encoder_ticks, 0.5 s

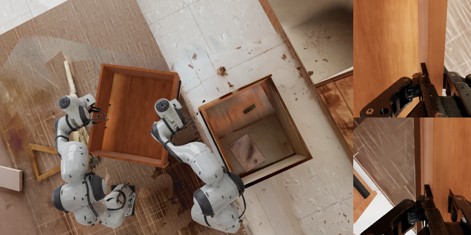R joints -15 25 44 -109 -16 122 43, 535 -39 170, -10 2 -99, 15 99 1, 20. L joints -24 20 40 -114 -17 127 31, 581 450 165, -1 0 -100, 13 99 0, 20. Camera 440 -208 1500, 7 9 -99, 1 -100 -9
1882,2333,2551,810,1863,3431,2540,20,1771,2277,2505,754,1854,3499,2396,20

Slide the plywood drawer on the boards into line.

1947,2463,2517,1005,1783,3332,2379,0,1698,2135,2571,587,1954,3570,2178,0
